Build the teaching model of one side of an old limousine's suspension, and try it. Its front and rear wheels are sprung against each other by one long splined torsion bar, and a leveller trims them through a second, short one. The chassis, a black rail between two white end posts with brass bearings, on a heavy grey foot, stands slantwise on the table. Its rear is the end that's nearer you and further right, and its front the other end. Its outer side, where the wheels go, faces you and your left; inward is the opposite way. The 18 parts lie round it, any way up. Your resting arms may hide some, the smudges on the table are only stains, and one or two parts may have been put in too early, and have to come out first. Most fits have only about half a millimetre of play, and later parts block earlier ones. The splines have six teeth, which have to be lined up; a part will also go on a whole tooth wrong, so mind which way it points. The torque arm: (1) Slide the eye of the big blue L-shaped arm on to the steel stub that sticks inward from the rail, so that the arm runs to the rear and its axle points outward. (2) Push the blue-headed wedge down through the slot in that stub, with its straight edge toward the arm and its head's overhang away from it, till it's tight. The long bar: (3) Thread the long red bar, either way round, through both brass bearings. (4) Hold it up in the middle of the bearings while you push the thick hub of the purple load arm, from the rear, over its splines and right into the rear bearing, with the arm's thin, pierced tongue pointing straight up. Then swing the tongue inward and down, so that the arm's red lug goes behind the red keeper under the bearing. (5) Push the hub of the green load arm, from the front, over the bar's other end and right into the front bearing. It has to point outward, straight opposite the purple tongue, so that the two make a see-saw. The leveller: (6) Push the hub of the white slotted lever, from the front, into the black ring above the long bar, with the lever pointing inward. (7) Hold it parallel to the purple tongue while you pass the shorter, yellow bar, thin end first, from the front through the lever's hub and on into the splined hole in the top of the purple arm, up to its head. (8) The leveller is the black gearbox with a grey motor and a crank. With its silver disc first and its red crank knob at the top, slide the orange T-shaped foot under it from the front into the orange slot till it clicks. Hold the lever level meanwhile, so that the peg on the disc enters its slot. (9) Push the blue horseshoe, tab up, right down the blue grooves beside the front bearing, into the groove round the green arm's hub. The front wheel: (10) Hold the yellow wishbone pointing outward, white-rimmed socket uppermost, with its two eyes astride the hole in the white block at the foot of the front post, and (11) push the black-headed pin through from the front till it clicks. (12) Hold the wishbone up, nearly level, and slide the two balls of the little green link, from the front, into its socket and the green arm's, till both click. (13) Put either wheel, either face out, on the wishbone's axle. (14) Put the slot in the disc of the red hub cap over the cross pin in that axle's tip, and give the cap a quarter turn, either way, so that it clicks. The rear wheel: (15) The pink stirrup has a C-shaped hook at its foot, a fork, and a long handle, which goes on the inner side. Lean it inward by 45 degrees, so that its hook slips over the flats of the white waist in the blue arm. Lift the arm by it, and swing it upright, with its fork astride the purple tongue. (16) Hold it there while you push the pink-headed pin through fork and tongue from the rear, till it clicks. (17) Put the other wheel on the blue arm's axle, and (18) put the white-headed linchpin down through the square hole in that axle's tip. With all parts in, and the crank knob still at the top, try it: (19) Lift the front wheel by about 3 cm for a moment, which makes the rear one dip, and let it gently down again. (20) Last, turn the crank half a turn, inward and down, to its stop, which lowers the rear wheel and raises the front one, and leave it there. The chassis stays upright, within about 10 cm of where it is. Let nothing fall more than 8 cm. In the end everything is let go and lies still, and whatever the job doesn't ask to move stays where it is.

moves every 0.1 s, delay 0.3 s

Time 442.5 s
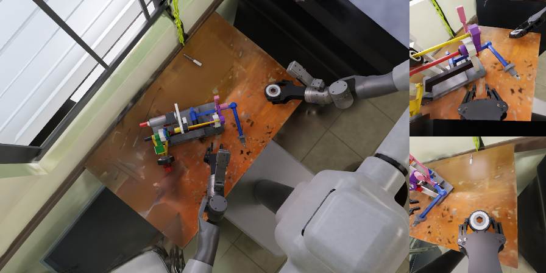C587 R565822308429570512545531584066e662713306 L514821260505559581599510487028e490749138

R491489482486490500490
R491489480485490501490
R490490479484490501490
R490490480485491500490
R490490480485491500490
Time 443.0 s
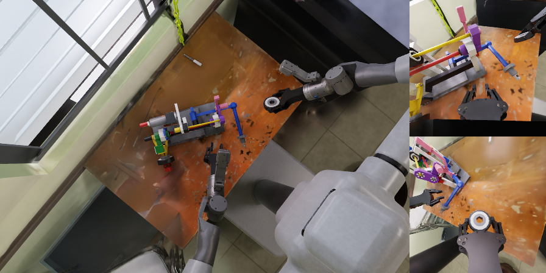C587 R564818295433570477531556577066e662712307 L514821260505559581599510487028e490749138

R490490479484490500490
R490491479485490500490
R490491479485491501490
R491491479485491501490
R492492479485490500490
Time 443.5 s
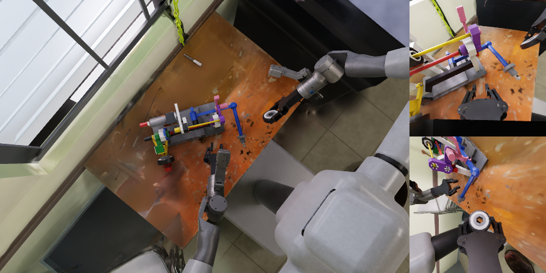C587 R562815283442560445521577561066e658721308 L514821260505559581599510487028e490749138

R491491479484490500490
R491492478484490500490
R490493476484492501490
R488494475483493501490
R483500473485499503490
